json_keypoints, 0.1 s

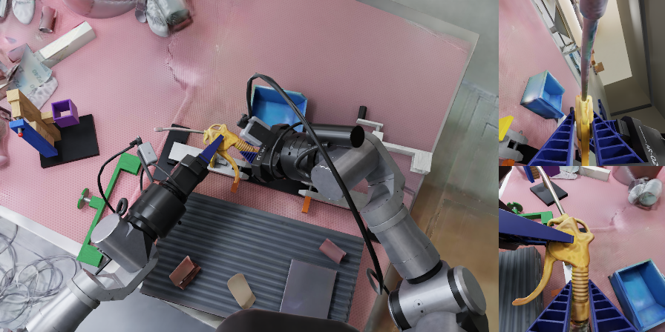R 485 71 176, 28 70 -66, 94 -34 5, 23. L 487 130 195, 90 -41 -11, -5 -37 93, 23. Camera 137 17 1105, 31 4 -95, 13 -99 0
{"right": {"points": [451.2, -13.2, 254.5, 465.1, 77.9, 174.7, 505.2, 63.5, 176.7]}, "left": {"points": [378.8, 180.1, 208.9, 486.0, 122.5, 215.5, 488.3, 138.3, 175.5]}}

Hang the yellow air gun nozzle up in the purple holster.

{"right": {"points": [450.6, -13.4, 254.2, 456.3, 80.6, 174.1, 512.4, 60.5, 176.8]}, "left": {"points": [378.7, 181.0, 208.4, 486.6, 127.6, 204.2, 487.7, 135.0, 185.6]}}
